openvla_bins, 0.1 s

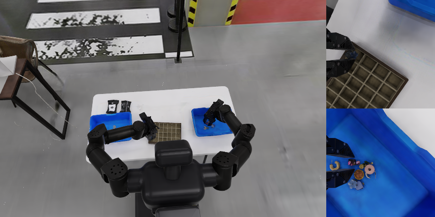R 352 117 1562, 1 49 87, 79 54 -30, 25. L -86 221 1459, 0 49 87, 86 -44 25, 20. Camera 1437, 0 -50 -87

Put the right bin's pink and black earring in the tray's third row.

128 129 130 128 128 128 61 128 130 131 128 128 127 20
